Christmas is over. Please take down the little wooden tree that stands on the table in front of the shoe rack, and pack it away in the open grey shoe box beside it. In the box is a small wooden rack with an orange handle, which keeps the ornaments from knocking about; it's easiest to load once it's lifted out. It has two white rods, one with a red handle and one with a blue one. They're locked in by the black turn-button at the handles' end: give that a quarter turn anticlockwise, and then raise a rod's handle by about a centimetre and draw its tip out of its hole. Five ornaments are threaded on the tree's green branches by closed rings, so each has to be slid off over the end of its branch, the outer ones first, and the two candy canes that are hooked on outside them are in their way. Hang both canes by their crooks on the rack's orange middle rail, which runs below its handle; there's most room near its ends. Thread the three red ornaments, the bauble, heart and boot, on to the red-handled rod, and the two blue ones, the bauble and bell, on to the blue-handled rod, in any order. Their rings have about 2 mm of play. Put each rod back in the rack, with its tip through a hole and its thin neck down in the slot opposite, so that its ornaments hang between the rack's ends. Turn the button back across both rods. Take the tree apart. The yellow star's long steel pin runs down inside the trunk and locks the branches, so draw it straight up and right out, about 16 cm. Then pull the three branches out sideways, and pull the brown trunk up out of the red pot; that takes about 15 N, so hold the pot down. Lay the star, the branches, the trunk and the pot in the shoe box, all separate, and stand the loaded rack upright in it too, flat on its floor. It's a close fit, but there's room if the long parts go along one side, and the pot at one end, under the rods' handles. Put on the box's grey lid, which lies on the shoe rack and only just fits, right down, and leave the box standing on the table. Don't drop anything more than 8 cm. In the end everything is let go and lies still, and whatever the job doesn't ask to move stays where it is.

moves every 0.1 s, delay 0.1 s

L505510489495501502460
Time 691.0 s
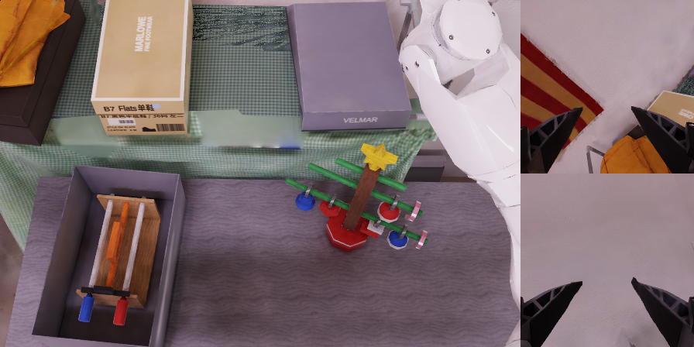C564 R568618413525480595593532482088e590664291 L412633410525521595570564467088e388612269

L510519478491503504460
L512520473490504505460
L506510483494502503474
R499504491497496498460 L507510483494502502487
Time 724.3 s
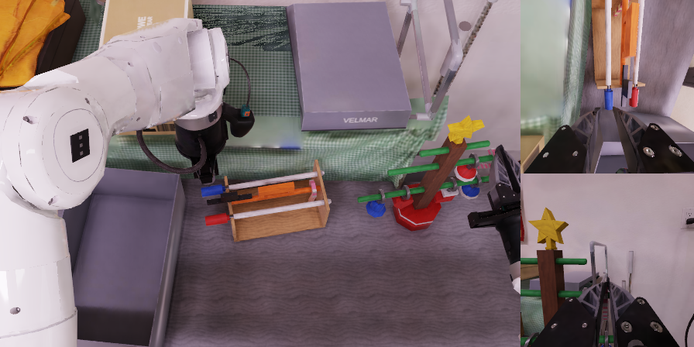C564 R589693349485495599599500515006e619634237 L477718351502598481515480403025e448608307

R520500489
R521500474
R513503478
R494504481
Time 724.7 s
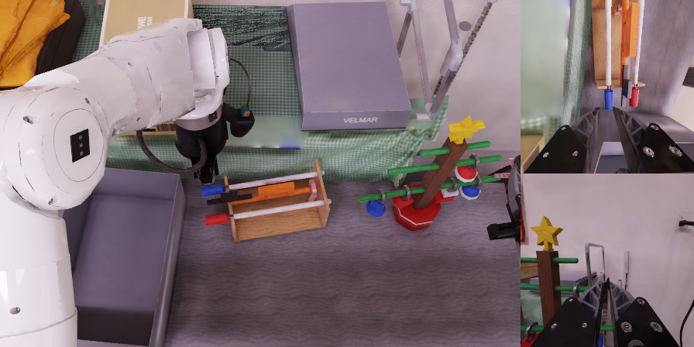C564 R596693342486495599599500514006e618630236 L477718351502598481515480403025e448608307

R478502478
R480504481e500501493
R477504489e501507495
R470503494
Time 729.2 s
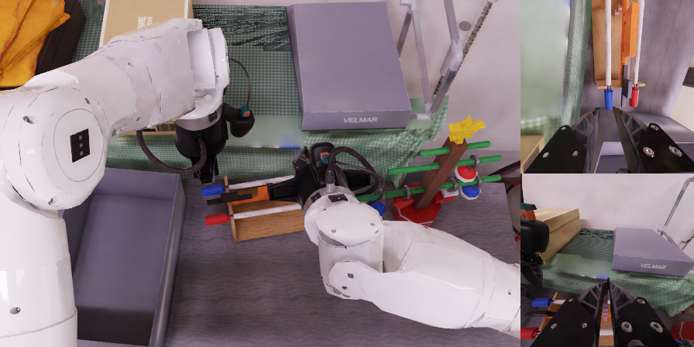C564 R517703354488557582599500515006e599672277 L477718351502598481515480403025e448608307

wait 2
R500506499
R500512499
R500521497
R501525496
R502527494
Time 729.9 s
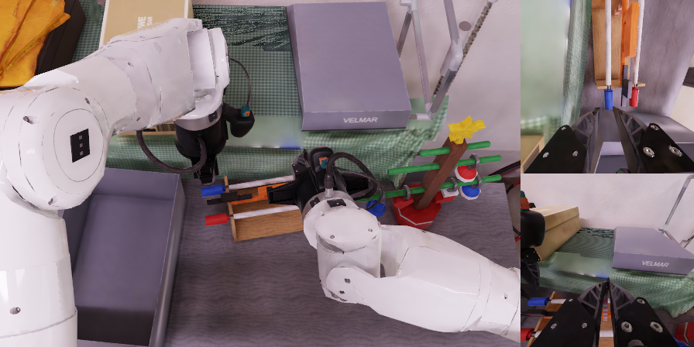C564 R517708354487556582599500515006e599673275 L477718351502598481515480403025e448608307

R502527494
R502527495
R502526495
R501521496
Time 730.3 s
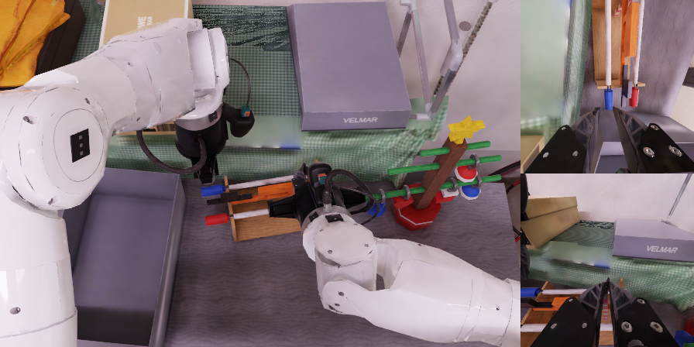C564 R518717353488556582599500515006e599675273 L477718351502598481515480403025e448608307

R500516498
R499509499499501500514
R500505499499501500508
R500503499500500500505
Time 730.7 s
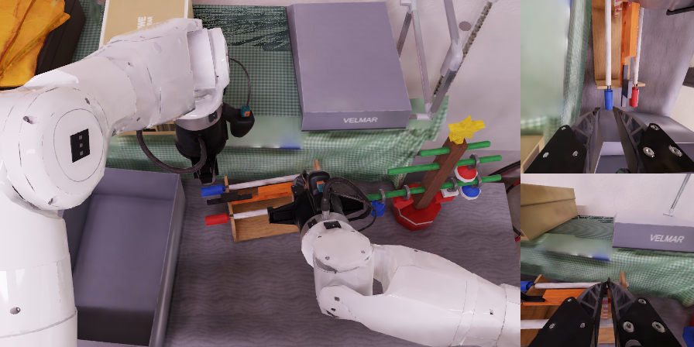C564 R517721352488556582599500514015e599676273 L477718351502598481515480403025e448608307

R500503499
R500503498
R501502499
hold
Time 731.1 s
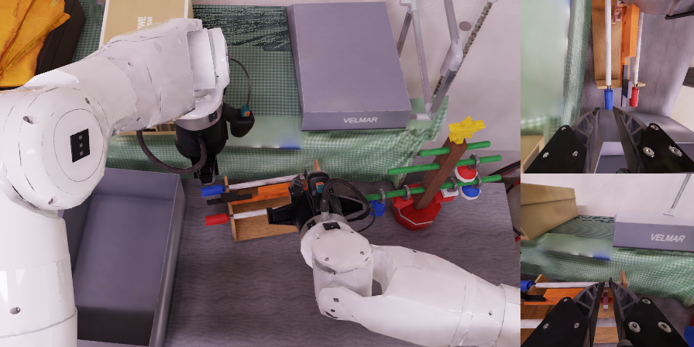C564 R517721352488556582599500515014e599676273 L477718351502598481515480403025e448608307

L501510499
L502519497
R503493487 L503521495
R506484475501500501500 L503517495
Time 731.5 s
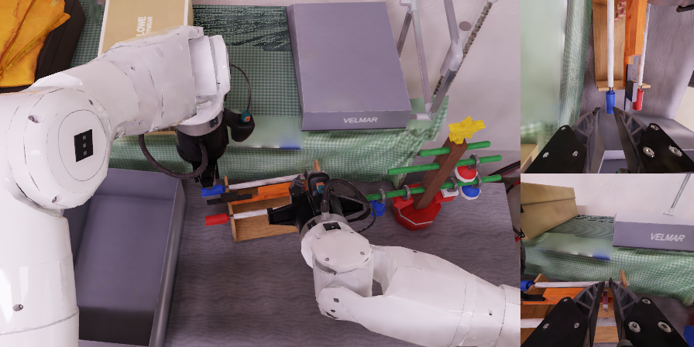C564 R518720351489556582599499514014e600676272 L477723351502598481515481403025e448610308

R504481471 L502514496
R508486477508499502500 L501508497499500500475
R512489481515499503500 L501504498499500500475
R515498479516500502500 L501501500499500500485
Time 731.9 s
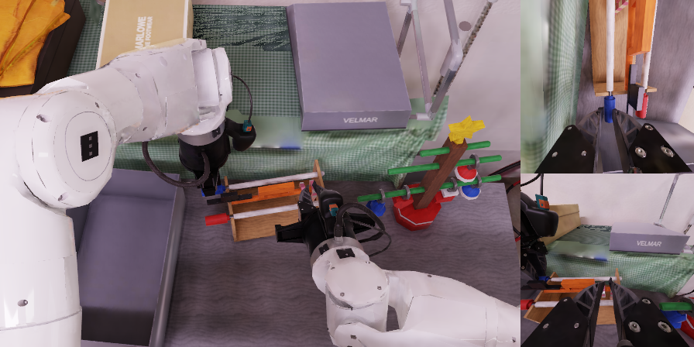C564 R522713342487544589599500514014e605673265 L477726350502598480515480403016e448613309

R515499481516500502500 L500501500499500500485
R515500481516499503500 L500497499499500502486
R517500483517500503500 L500493499499500504490
R519503484516500502500 L499490500499500505490
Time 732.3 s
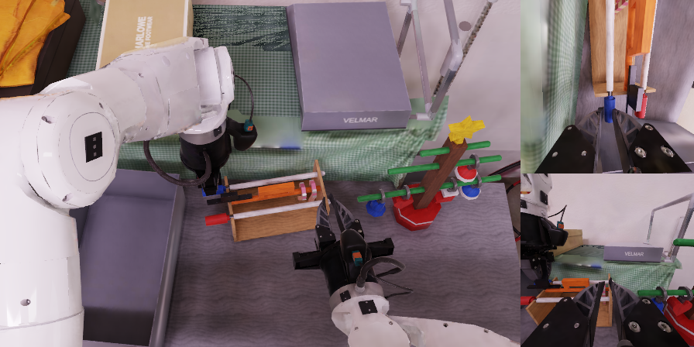C564 R527710335485518597599501515014e609671256 L477725349500598479516479404016e450613309

R520504486515500502500 L499489502500500506490
R528510494510501501506 L495492501500500504490
R532514500505501500506 L492495500
R525510502504500499500 L491498500
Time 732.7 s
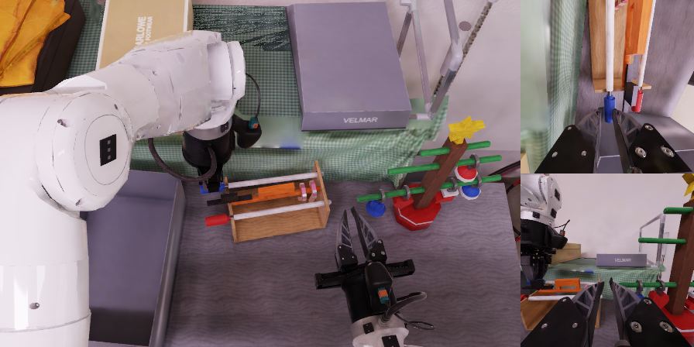C564 R537713332486502599599501514019e611669251 L476723349495597478516479404016e452611308

R520508503 L493498500
R517508504 L494498500
R517507504 L495498501
R513505504 L495499501
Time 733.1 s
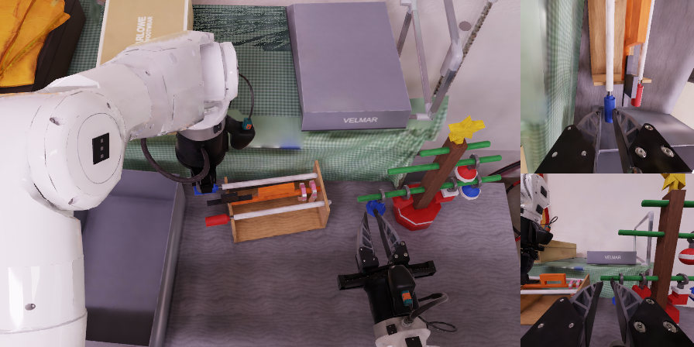C564 R544716333485500599599500515020e613666249 L474723349495597478516479404016e451610308

R510504504 L496499501
R508503503 L497498501
R507502503 L497498501
R507502503 L497498501
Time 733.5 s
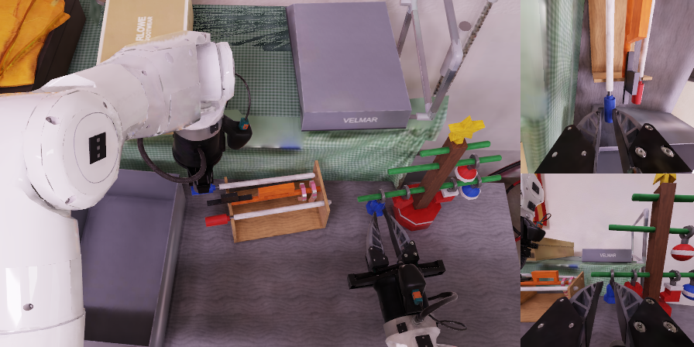C564 R548718334485501599599500515020e614665249 L473723349495597478516479404016e450610308

R507502503 L497499501
R507502503 L498499501
R505501502 L498499501
R502500501 L498498501
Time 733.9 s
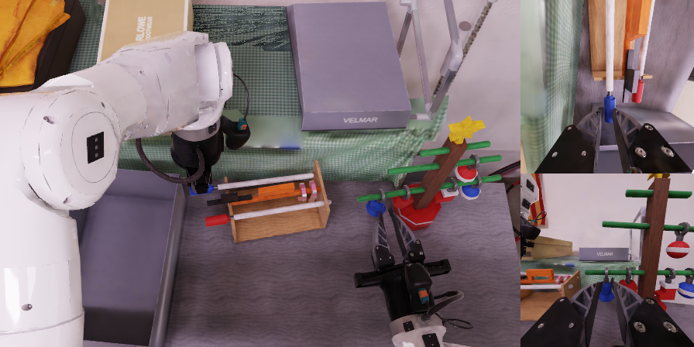C564 R550719334485500599599500515020e614664249 L472723348495597478516479404016e450610308

L498498501
L499499501
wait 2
R498499508 L500486500
R496498516500499500500 L500471500
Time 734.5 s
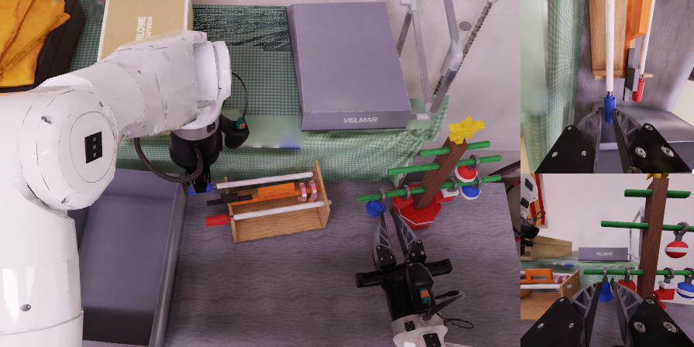C564 R550719335485501599599500515020e614664249 L472721348495597478516479404016e449608307

R495497518 L499465498501500499490
R497497517 L498468494
R497499512 L496479481501500497490
R498499509 L495488471501499495490
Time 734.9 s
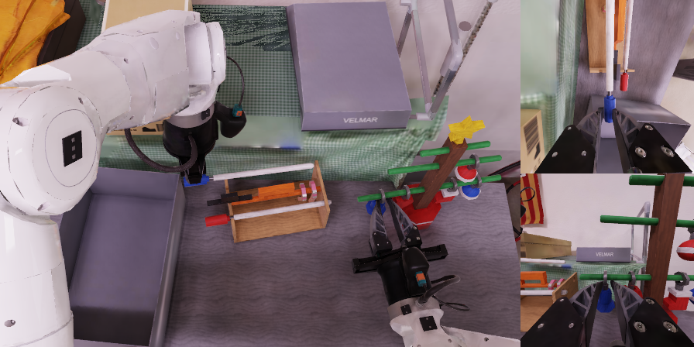C564 R549719341485501599599500515020e613665251 L471709346496598479516480403016e445600302

R498499505500500500481 L493491464501499494490
R499499502500500500481 L493490464501499494490
R499499501500500500491 L497493478500500496490
R499499501500500500492 L499497493
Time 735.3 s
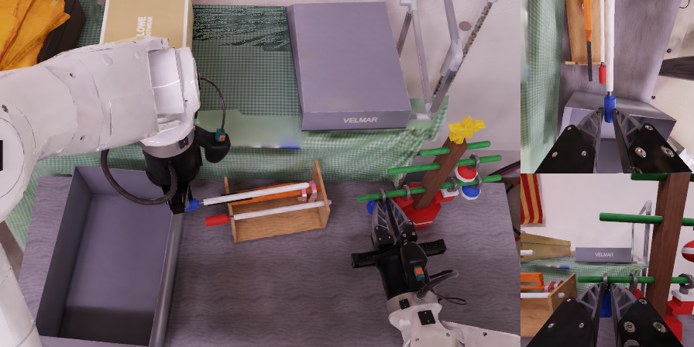C564 R549719342485501599599500515009e613666252 L468707333503598480515479403016e437593295

R492498499500500500492
R484497497
R476496495
R473498494
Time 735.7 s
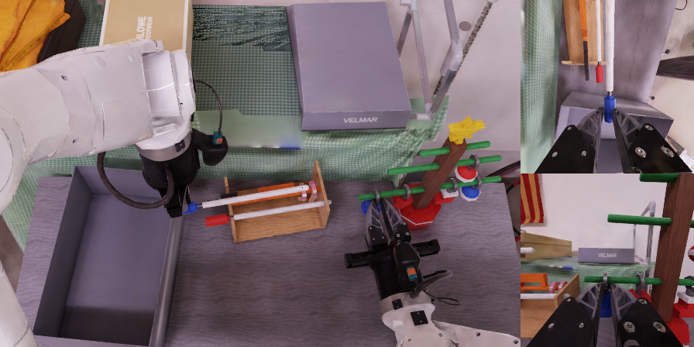C564 R544718342485501599599499515009e612668253 L468707333504598480515479403016e436592295

R474495494
R477491494
R483478497
R488470499
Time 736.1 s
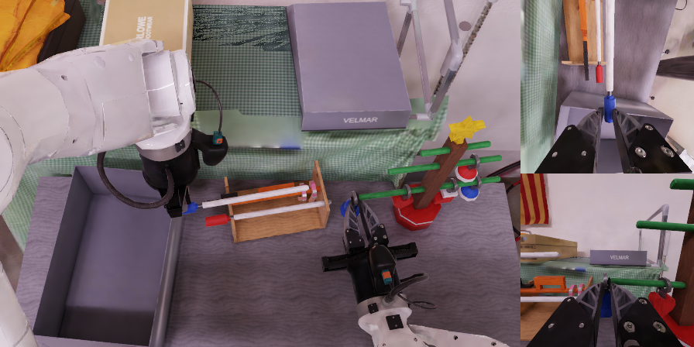C564 R535715340485502599599499515009e610671254 L468707333504598480515479403016e436592295

R495475501
R490488502
R485496503
R481496503
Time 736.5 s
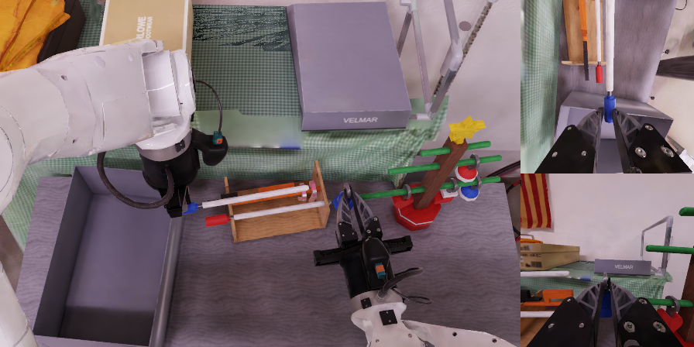C564 R531708341485501599599499515009e609671256 L468707333504598480515479403016e436592295

R485497503
R489498503
R492498503
R493498502
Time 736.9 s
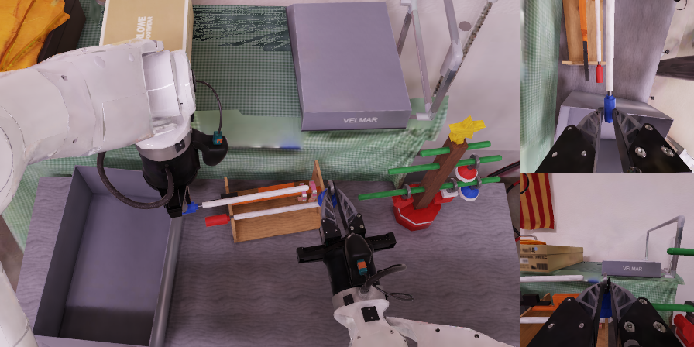C564 R526708342484501599599500516009e606675258 L468707333504598480515479403016e436592295

R493498502
R493498502
R493498502
R496499502
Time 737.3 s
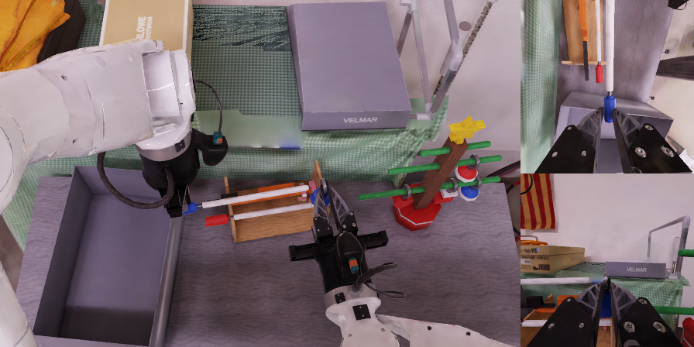C564 R523707342484501599599500516009e605677259 L468707333504598480515479403016e436592295

R499499501
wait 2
L503500501
L506500502
L507500503
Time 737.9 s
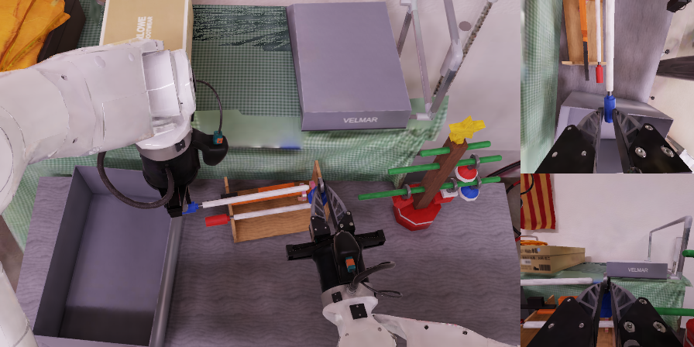C564 R523707342485501599599500515009e605677260 L469706334504598480515480403016e437592295

L508501501
L508502501
L508502501
L507501501
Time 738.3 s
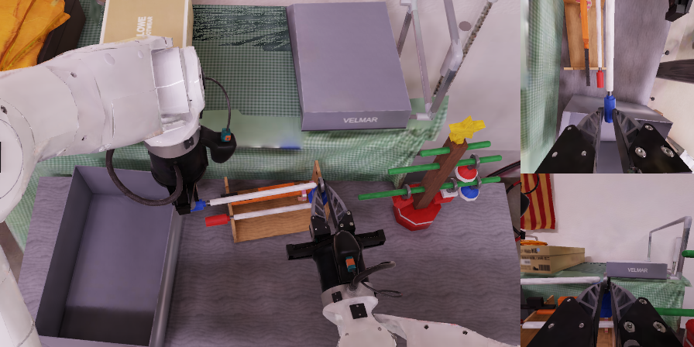C564 R523707342485501599599500515009e605677260 L471706334504598480515479403016e438592295

L508501501
L508501501
L508501501
L508501501
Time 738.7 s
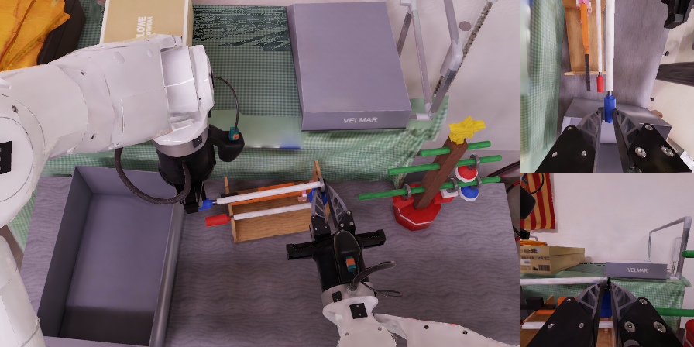C564 R523707343485501599599500515009e605677260 L474706335504598480515480403016e440593296

L508501501
L505501501
L502501500
hold
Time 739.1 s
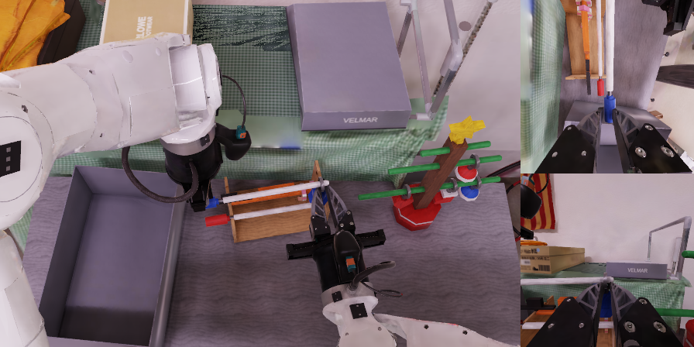C564 R523707343485501599599500515009e605677260 L476706335504598480515480403016e442593297

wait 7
L511500502
L521500504
L527500505
L526500505
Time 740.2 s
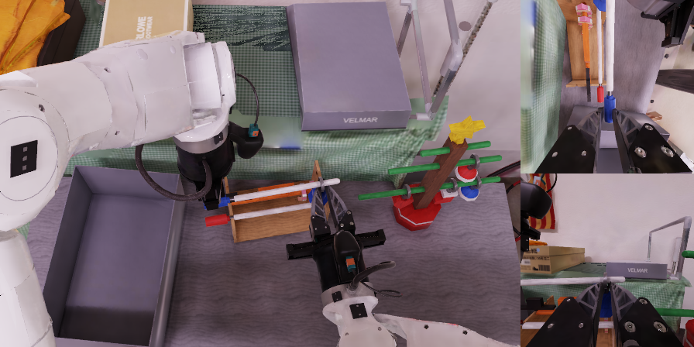C564 R523707343485501599599500515010e605677260 L483706336504598480515479403016e445595298

L526500505
L526500505
L527500505
L527500505
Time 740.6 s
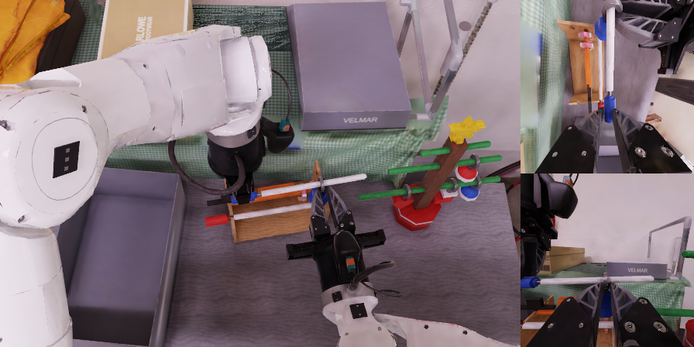C564 R523707343485501599599500515010e605677260 L493706338504598480515479403016e451597300

R500500500500500500514 L516500502
R500500500500500500511 L505500500
R500500500500500500509
hold
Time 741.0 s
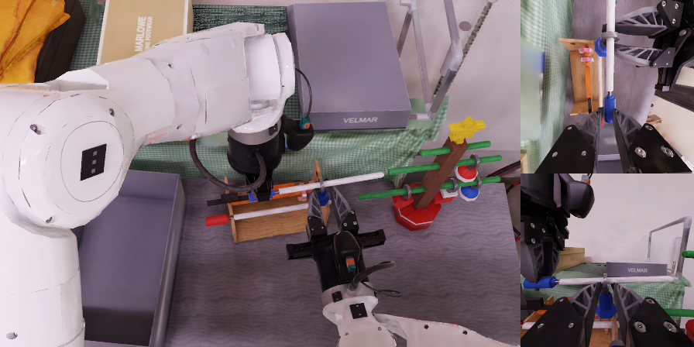C564 R523707343485501599599500515020e605677259 L497706338504598480515479403016e455598301

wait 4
R504500486
R508500472
R506504476
R516504485 L492500498
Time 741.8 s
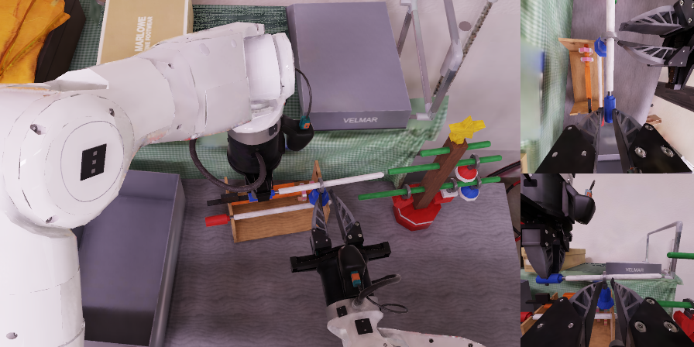C564 R525707335485501599599500515020e607674256 L497706338504598480515479403016e454598301

R529503487 L483500497
R533505486 L480500498
R533507495 L481499498
R534508503 L482499497
